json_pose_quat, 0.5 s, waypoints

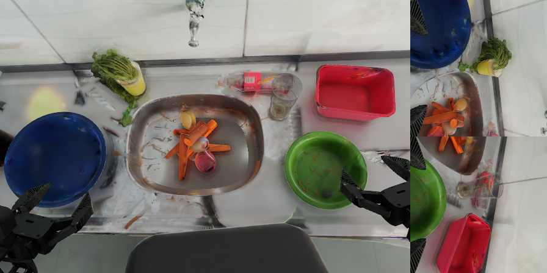R 294 -332 299, 79 20 -58, 25 -97 0, 95. L 277 335 300, 80 -22 -56, -26 -97 1, 95. Camera 134 -6 958, 34 3 -94, -5 -100 -5
{"right": {"position": [0.294, -0.332, 0.299], "rotation": [0.058, -0.882, -0.113, -0.454], "gripper": 0.095}, "left": {"position": [0.277, 0.335, 0.300], "rotation": [0.063, 0.875, -0.112, 0.466], "gripper": 0.095}}

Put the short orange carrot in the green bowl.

{"right": {"position": [0.345, -0.299, 0.283], "rotation": [0.078, -0.906, -0.076, -0.409], "gripper": 0.085}}
